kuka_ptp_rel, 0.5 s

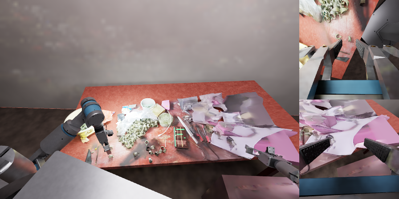R joints 111 -75 -87 -78 19 53 -9, 625 -403 104, 74 0 -68, 2 -100 1, 92. L joints -93 -75 118 -123 -17 117 9, 337 374 105, 1 -1 -100, -71 -70 0, 41. Torso joints 110. Base. Head 21 43. Camera 47 20 855, 69 25 -68, 35 -94 0

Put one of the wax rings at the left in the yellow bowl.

L: PTP_REL {A1 4.20, A2 0.87, A3 1.37, A4 3.41, A5 3.32, A6 -7.37, A7 1.78}
L: GRIP(32.4)
